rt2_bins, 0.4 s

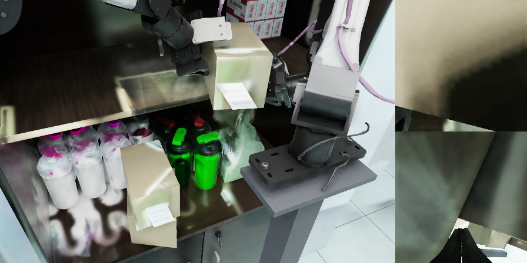R 282 -377 425, 54 77 -34, 28 -55 -79, 0. L 334 -262 523, 31 -67 -67, -78 23 -58, 85. Camera -287 29 830, 72 -33 -61, -40 -92 3

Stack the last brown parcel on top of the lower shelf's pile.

0 117 127 140 140 128 121 255 111 117 153 117 120 156 15
